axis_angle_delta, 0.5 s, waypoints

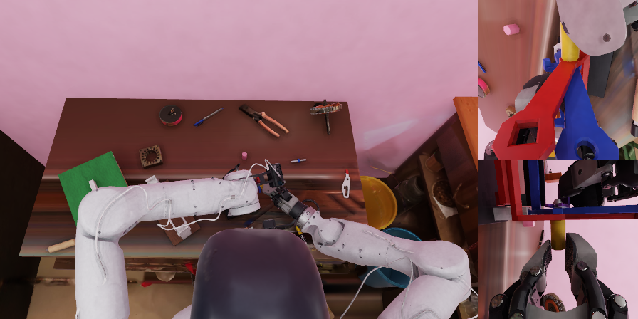R 478 -93 110, 67 74 -6, 6 2 100, 16. L 475 -22 124, 44 -8 -89, -88 -24 -41, 6. Camera 78 14 1111, 45 -2 -90, -1 -100 1

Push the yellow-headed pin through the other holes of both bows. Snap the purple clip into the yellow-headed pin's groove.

right position: 0.0 0.0 0.0; rotation: 0.09 -0.69 0.71 0.6; gripper: 0.0
left position: -0.1 0.0 -0.1; rotation: -0.44 0.71 -0.55 0.7; gripper: 2.1
